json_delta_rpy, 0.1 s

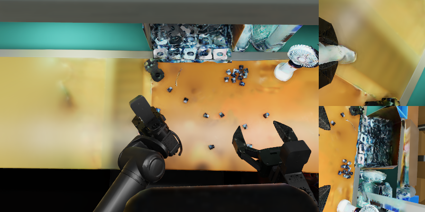R 271 -221 232, 81 13 -58, 15 -99 0, 95. L 317 105 18, 42 31 -85, 59 -80 0, 31. Camera 165 42 988, 19 0 -98, 1 -100 0

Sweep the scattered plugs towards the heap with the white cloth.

{"left": {"position": {"x": -7.9, "y": 0.9, "z": -0.6}, "rotation": {"roll": -0.1, "pitch": 0.2, "yaw": 5.4}, "grip": 0.00}}
